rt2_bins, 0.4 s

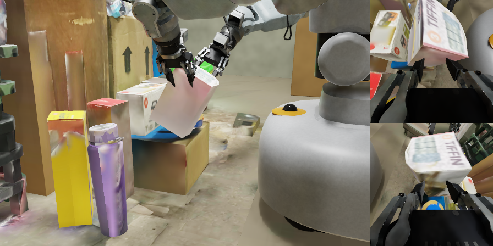R 382 -28 336, 25 78 -57, 92 0 40, 49. L 389 110 341, 1 -64 -77, -100 -1 0, 49. Camera 53 1054 529, 32 -90 -29, -94 -33 0

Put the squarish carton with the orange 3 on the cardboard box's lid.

0 128 128 128 129 128 129 116 129 128 127 128 128 129 120
